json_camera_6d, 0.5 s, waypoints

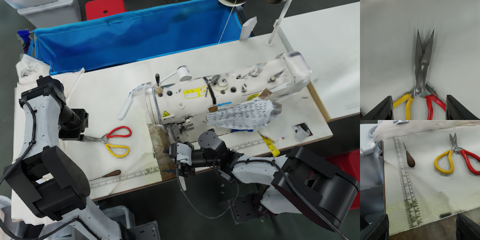R -44 139 725, -93 16 34, -1 -92 38, 62. L -340 46 763, 2 42 91, 1 -91 42, 50. Camera 811, 0 -37 -93
{"right": {"position": [-0.044, 0.139, 0.725], "rotation": [-0.374, -0.348, -0.859, -0.015, -0.924, 0.381], "gripper": 0.062}, "left": {"position": [-0.340, 0.046, 0.763], "rotation": [-1.000, -0.005, 0.023, 0.014, -0.908, 0.418], "gripper": 0.050}}

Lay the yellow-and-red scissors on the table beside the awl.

{"right": {"position": [-0.044, 0.139, 0.725], "rotation": [-0.374, -0.348, -0.860, -0.015, -0.924, 0.381], "gripper": 0.060}, "left": {"position": [-0.342, 0.034, 0.745], "rotation": [-1.000, -0.014, 0.001, 0.013, -0.926, 0.376], "gripper": 0.050}}
